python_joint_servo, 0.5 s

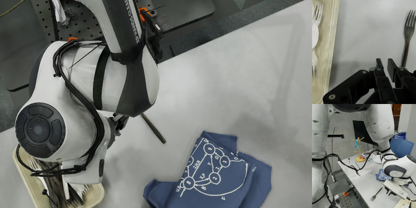R joints -14 23 -2 -138 20 147 -53, 420 -98 87, -15 22 -96, -31 91 26, 15. Camera 628 -82 808, -31 14 -94, 41 91 0
arm.servo_j([-0.237, 0.395, -0.038, -2.403, 0.350, 2.569, -0.922])
arm.gripper.move(0.015)

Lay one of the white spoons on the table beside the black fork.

arm.servo_j([-0.224, 0.416, -0.143, -2.347, 0.299, 2.604, -0.808])
arm.gripper.move(0.016)
